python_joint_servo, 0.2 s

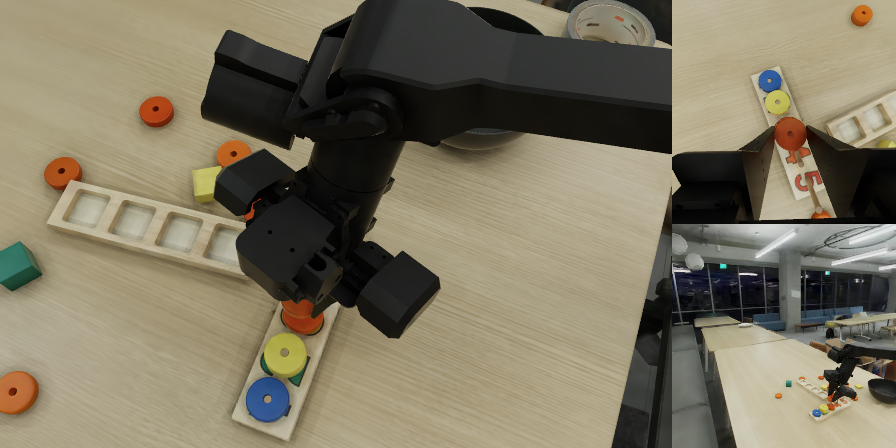R joints -12 136 127 -71 -23 -65, 502 -43 67, 25 35 -90, 82 -58 0, 33. Camera 456 129 549, 4 -44 -89, -100 -9 -1
arm.servo_j([-0.218, 2.366, 2.211, -1.238, -0.404, -1.136])
arm.gripper.move(0.033)

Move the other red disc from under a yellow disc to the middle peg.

arm.servo_j([-0.214, 2.363, 2.191, -1.214, -0.404, -1.130])
arm.gripper.move(0.027)
